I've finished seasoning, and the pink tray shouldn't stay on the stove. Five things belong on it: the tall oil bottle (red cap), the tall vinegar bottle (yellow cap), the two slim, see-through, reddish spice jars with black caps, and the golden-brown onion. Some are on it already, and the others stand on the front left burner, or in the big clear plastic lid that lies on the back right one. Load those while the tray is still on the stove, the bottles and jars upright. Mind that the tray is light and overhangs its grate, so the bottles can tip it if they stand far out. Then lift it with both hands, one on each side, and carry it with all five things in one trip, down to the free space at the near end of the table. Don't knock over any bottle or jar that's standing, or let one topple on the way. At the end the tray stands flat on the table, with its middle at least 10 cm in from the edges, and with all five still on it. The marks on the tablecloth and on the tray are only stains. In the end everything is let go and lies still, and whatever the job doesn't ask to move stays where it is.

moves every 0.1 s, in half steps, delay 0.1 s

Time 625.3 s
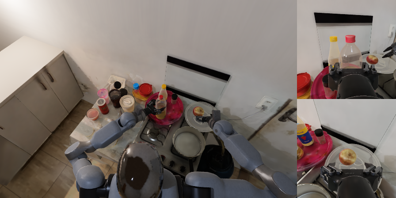C555 R592789417493571570599500510101e633720282 L522772431575528559562500421070e389764338

R495550549 L486494490500500500525
R495566563 L469488482502500500508e462476487
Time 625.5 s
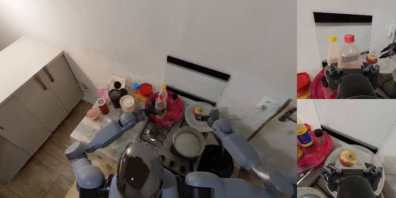C555 R592791421493570571599500510101e632726285 L522771430576528559561500421092e389764337

R493564551 L444480463e437466468
R495550539e488530542 L430472449
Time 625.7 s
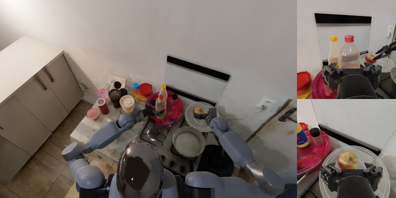C555 R591796426493570571599500510101e630733289 L520771429576528559561500421097e386762336

R500534526e494506533 L426476458498500502500
R499528518 L428484474497500505500
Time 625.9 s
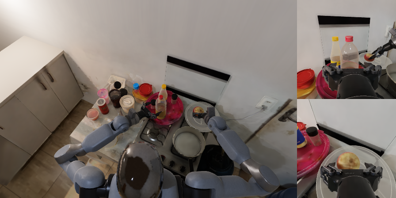C555 R591801431492570571599501510101e629737293 L510768422576529558561500421097e377757330

R499516510498500500460 L436510519491500511489
R500510502498500500460 L445536554486502516489
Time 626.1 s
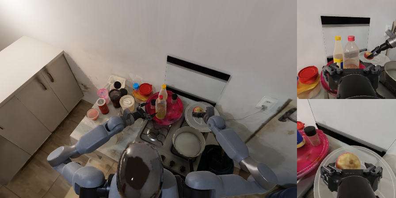C555 R591802433493570571600501510101e628737295 L505767421575530558561500421097e372754327

R502506498498500498460e505478507 L442550593482500519481
R501508496498500498460e507474507 L442562609481498521487e521462566
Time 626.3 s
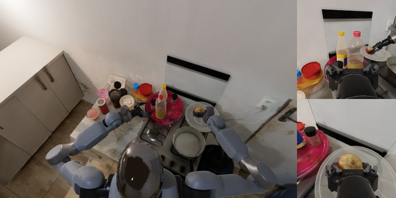C555 R590803433492570571599501510081e628737296 L499772426574540554559498419085e372751330

R503508495498500498460 L448566618481498523480e535456580
R503508495498500498460 L452570618479498525486
